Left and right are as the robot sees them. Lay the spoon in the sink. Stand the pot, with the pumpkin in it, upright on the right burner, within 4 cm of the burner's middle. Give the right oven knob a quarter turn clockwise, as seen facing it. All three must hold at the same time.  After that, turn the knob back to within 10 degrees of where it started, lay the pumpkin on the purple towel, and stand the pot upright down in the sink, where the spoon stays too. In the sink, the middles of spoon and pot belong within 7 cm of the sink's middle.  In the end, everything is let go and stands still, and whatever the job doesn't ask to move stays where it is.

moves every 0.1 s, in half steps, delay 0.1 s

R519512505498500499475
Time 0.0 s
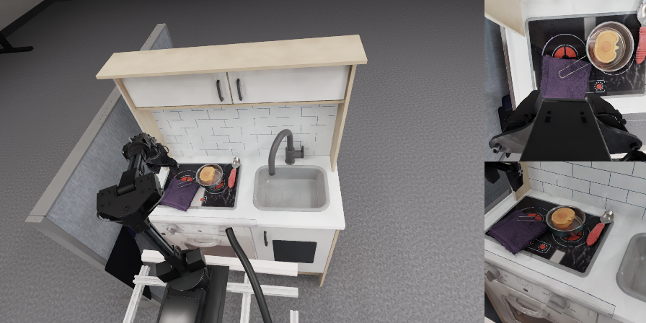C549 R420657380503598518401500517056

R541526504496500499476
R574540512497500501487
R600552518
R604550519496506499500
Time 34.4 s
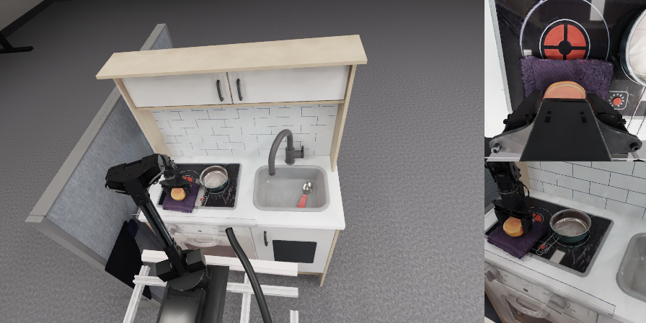C549 R421685378500600502400500507055

R496498500
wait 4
R499474502
R500446506503500499500
R510438508
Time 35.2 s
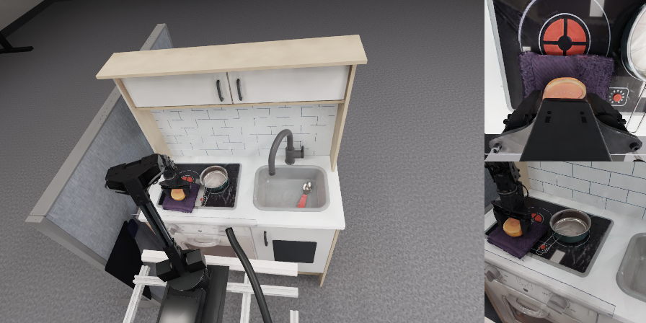C549 R421684377500600499400501508055

R517434511508502501500
R554464499504510500500
R584490491503516499500
R605506486502520501490
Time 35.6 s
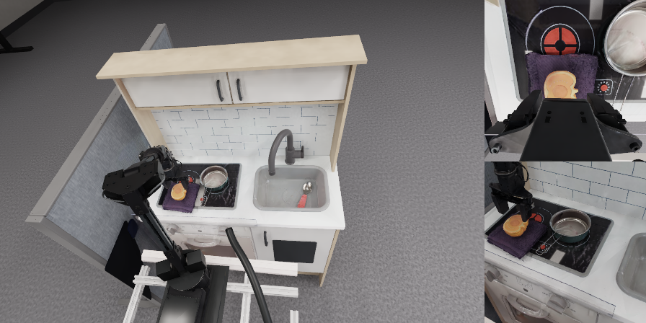C549 R425675377500600501401500512055

R609512483502522501490
R583508488503518499495
R558506492501512498500
R531502497
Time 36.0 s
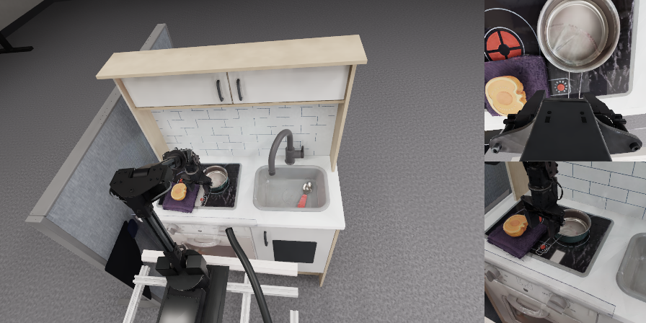C549 R442677374500600500403500524046

R515500499
R508498501
R508498501
R508498501
R508498501
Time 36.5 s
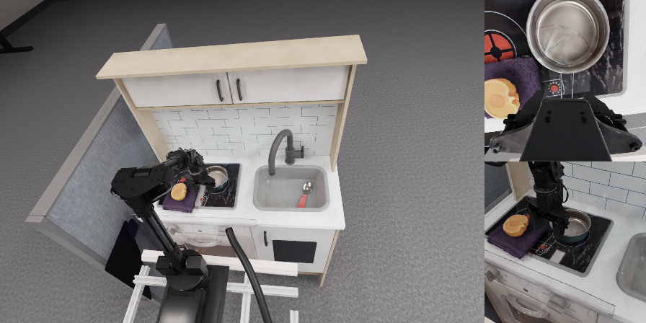C549 R444677374500600500403500525046

R506498502
hold
hold
hold
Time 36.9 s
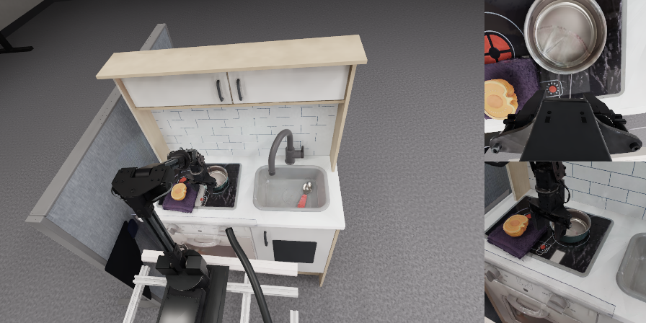C549 R445677374500600501403500525046

hold
R498522499500504500500
R497546497497506501500
R494554493496506500500
R495552492496506500500
R494532493496506500500
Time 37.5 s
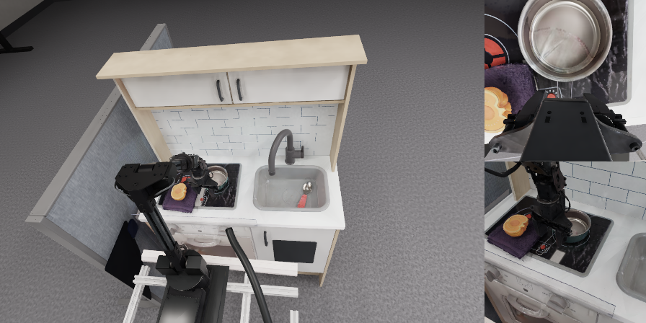C549 R445684375500600504404499526046

R496514494
R497504497497502501460
R497504497497502501460
R496504499498500499468
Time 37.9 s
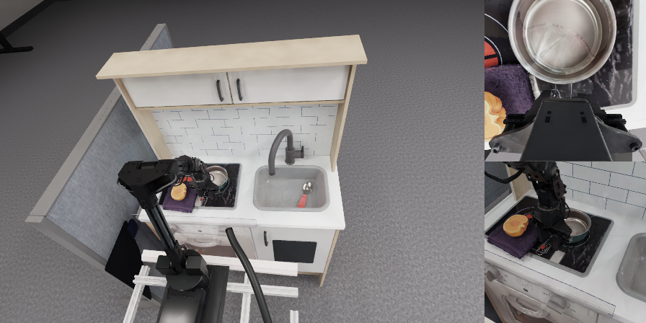C549 R445686374500600503404500528026

R496504499498500499481
R498504499497502501481
R499504497497500501481
R501504498
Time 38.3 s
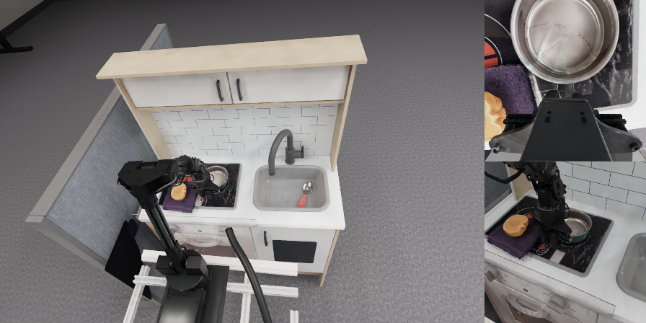C549 R445686374500600503404500528020

hold
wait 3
R504478501503498499490
R509454505504496500490
R532456501503486499490
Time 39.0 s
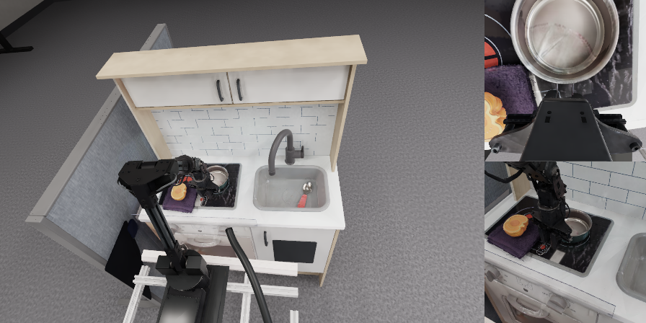C549 R445685374500600500404500528020

R556466497505476498490
R597480491504468500490
R621490483502458501490
R635492480503460499490
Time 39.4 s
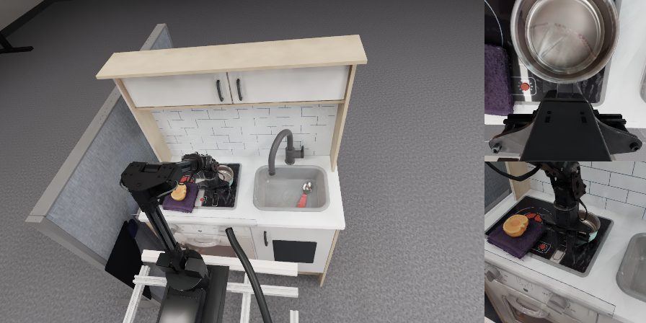C549 R457682371500600499400500503020

R635492480503462497490
R616494481503468499490
R595494484501474498490
R596492488501470498490
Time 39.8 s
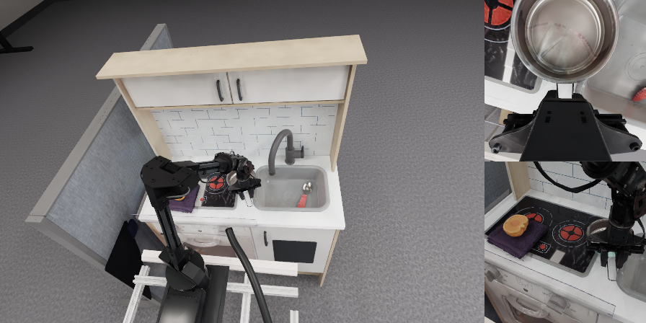C549 R480682368500600500404500473020

R605492494501464498490
R620494497501458498490
R630496501501452498490
R619498514503456497490
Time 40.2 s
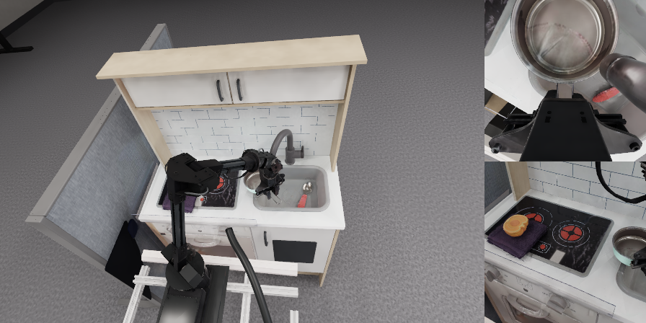C549 R501682368499600500418500443020

R602500525501462496490
R571520526501470498490
R554536522501476498490
R524564511500488500490
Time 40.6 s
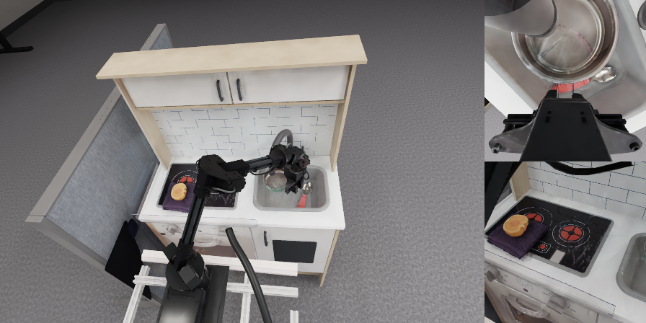C549 R519685373500600501436501423020

R505582504
R497568501
R497548503
R502528505
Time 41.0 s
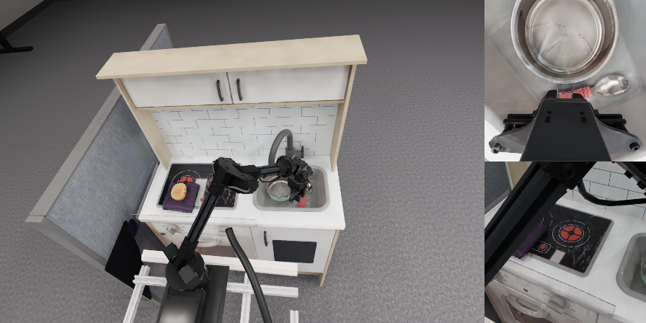C549 R520700374500600500438500421020

R506518507
R505506504501498496515
R506500502501498496515
R504500501501500498512
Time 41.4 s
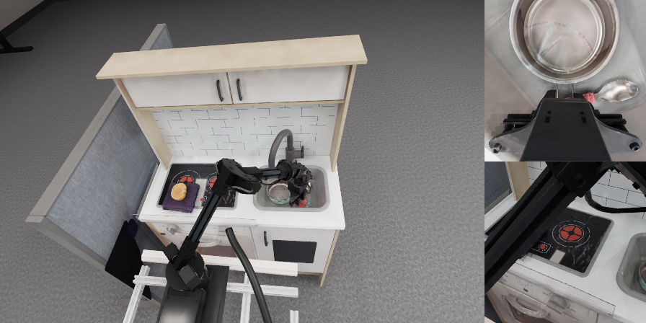C549 R520703374500600500438500421026

R504496501
R504494501
hold
R504496501
R503496503
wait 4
R502472501
R500450500
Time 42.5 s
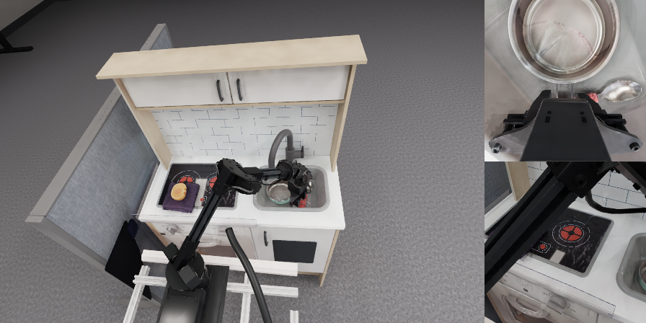C549 R520704374500600500438500421033

R507414492
R519378488503500497500
R531378467505500493500
R540392444504500495500
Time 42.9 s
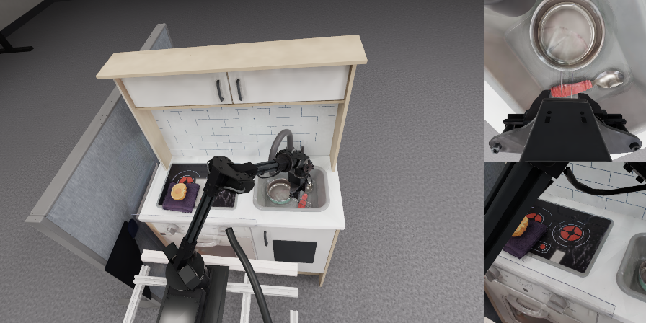C549 R521688373499600500439499421033

R543410430
R542422432
R531442452
R521460465
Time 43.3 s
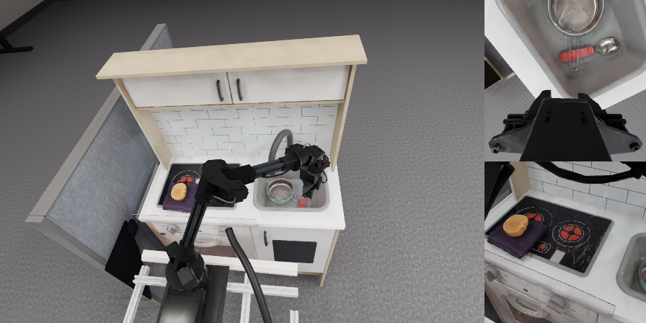C549 R529672361500600500439500421033

R509478482
R503488492
R501492498
R501492498
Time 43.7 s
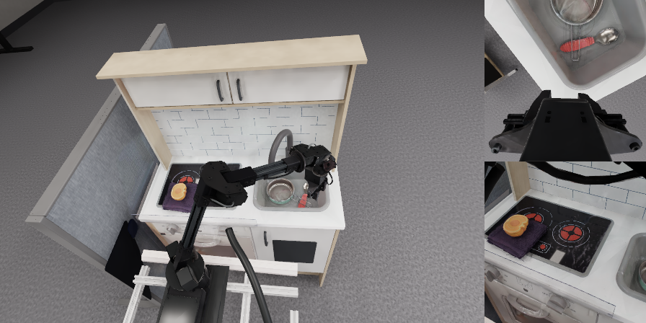C549 R531669359501600501439501421033

R501492498
R499492497
R499494497
hold
hold
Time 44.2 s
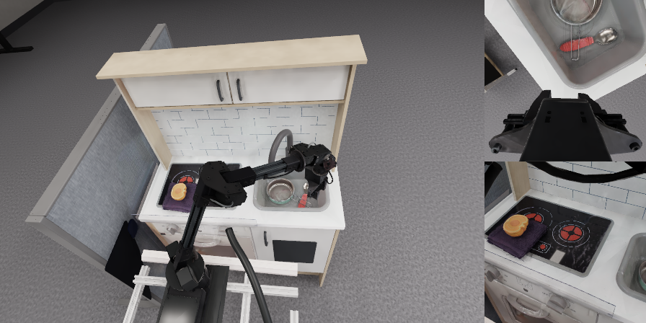C549 R531668358501600501439501421033

hold
hold
hold
hold
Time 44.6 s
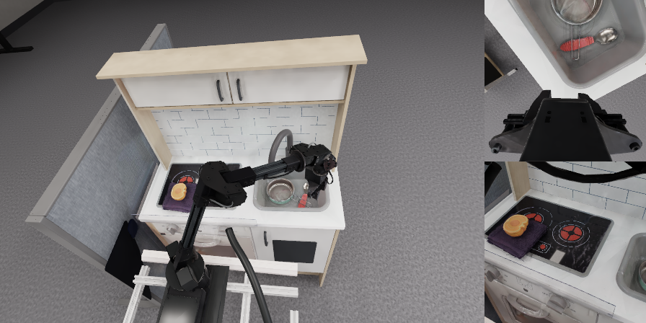C549 R531668358501600501439501421033

hold
hold
hold
hold
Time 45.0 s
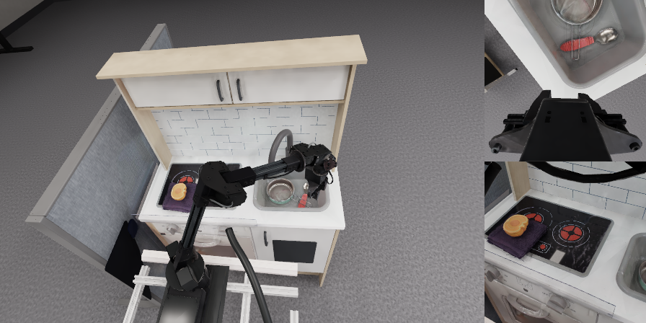C549 R531668358501600501439501421033

hold
hold
hold
hold
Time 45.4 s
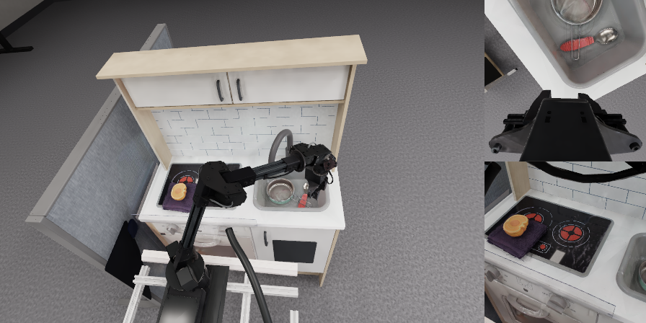C549 R531668358501600501439501421033

done
